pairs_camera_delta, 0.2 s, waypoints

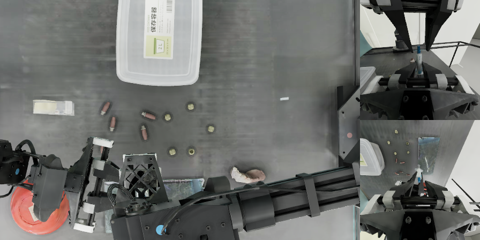R -61 124 660, -10 2 100, 4 100 -2, 31. L -69 122 719, 97 21 9, -21 98 -2, 15. Camera 859, 8 -1 -100

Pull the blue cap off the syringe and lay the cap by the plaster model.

R: position x=+2 y=+0 z=+6 rotation rx=+0.0 ry=+0.3 rz=+0.5 grip=-1 | L: rotation rx=+0.1 ry=+0.0 rz=+0.0 grip=-15
